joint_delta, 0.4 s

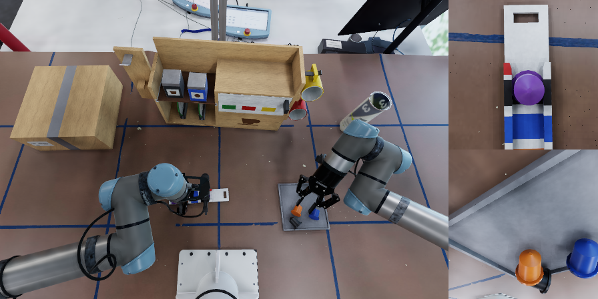R joints 38 -81 90 -52 163 101, 254 -298 78, -64 41 -66, -54 -84 1, 43. L joints -19 -120 -99 -96 -103 10, 301 119 17, -1 0 -100, -100 -4 1, 47. Camera 196 -10 811, 34 -2 -94, -2 -100 2

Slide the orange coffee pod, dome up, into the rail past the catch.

R498510462548500520499 L500500500500500500460
